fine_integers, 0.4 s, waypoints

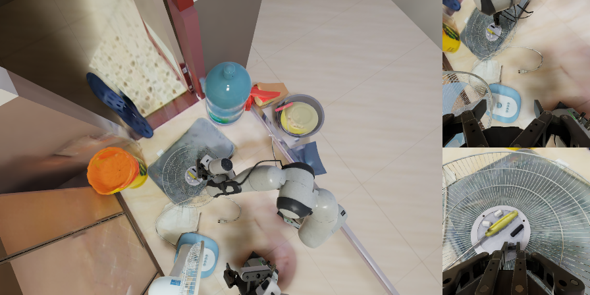R 666 -69 36, 38 35 -85, 66 -75 -1, 19. L 241 143 387, 32 1 -95, -81 -51 -28, 87. Camera 528 -131 1191, 10 -14 -99, -81 -59 0
66643,-6946,3564,-26640,-9967,-7389,1938,24116,14338,38715,-25568,14506,-4168,8733

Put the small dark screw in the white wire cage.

67183,-7009,2840,-26648,-10159,-7548,47,24115,14310,38714,-25574,14511,-4167,8735
